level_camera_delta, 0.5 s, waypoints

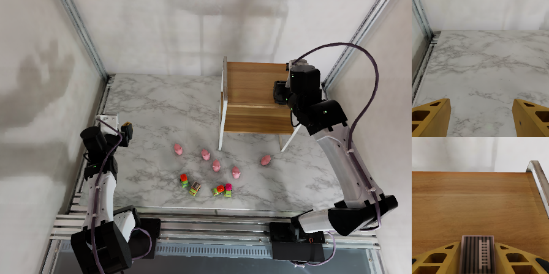R 266 598 519, 3 53 85, 100 -1 -3, 25. L -307 766 472, 5 36 93, 100 0 -5, 49. Camera 978, 2 88 48, 100 -2 0

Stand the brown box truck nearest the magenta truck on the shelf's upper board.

R498511503502500501489 L500500500500500500501
